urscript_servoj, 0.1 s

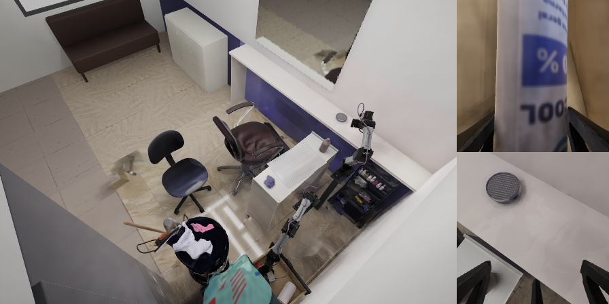R joints -55 64 80 -66 0 0, 158 -459 593, 37 -53 -76, -82 -57 -1, 88. L joints 106 181 130 -3 -7 -56, -194 822 57, -28 52 -81, 33 84 42, 61. Camera -263 1209 2139, 45 -35 -82, -61 -79 0
servoj([-0.9684, 1.1123, 1.3929, -1.1461, -0.0045, -0.0008]) # right
rq_move(3) # right
servoj([1.8510, 3.1670, 2.2738, -0.0560, -0.1301, -0.9786]) # left
rq_move(82) # left

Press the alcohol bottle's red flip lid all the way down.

rq_move(0) # right
servoj([1.8519, 3.1642, 2.2699, -0.0409, -0.1535, -0.9729]) # left
rq_move(199) # left
